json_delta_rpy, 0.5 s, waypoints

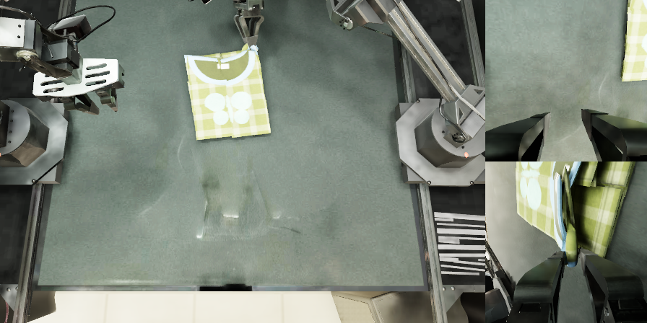R 238 -42 50, -75 -2 -66, 64 24 -73, 12. L 21 241 173, 2 -18 -98, 11 -98 18, 30. Camera -285 -24 862, 28 0 -96, 0 -100 0

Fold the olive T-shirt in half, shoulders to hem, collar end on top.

{"right": {"position": {"x": 0.0, "y": 0.0, "z": 1.9}, "rotation": {"roll": 0.0, "pitch": -0.2, "yaw": 0.0}, "grip": 0.69}, "left": {"position": {"x": 0.0, "y": 0.0, "z": 0.1}, "grip": 0.59}}
